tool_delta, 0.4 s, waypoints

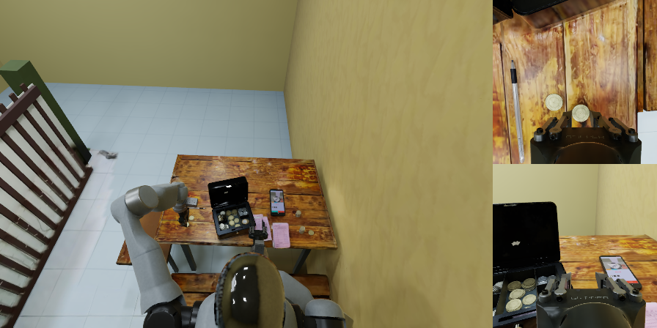R 89 1130 615, 4 30 95, 100 0 -4, 39. L -299 1238 645, 0 100 -1, -7 -1 -100, 28. Camera 1252, 2 75 66, 100 -3 0

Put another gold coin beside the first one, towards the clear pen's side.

R500500500500500500501 L500496502501500500472
